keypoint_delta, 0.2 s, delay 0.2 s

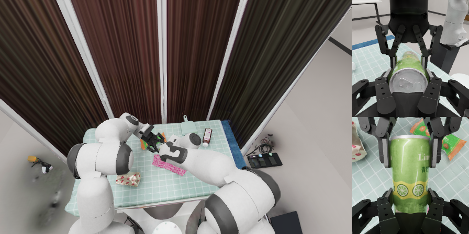R -9 989 501, -37 91 20, 49 1 87, 53. L -58 961 529, 79 42 -45, -49 -1 -87, 53. Camera 1161, 2 77 64, 100 -2 0

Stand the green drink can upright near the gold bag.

R500500500484500472515500528 L500500500520500535480500465
